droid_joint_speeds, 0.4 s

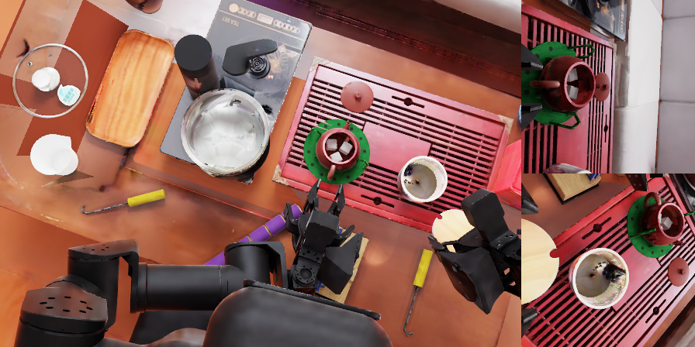R joints -59 -88 106 -126 -62 24 -3, 302 -288 159, 35 35 -87, 71 -71 0, 85. L joints -10 19 -81 -94 39 -3 68, 328 -59 111, 89 -10 -45, -12 -99 0, 34. Camera 156 37 1252, 15 3 -99, 21 -98 0

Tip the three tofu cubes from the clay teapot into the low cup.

[0.00, 0.00, 0.00, 0.00, 0.00, 0.00, 0.00, 0.31, 0.15, -0.16, 0.32, 0.27, -0.16, 0.06, -0.31, 0.67]
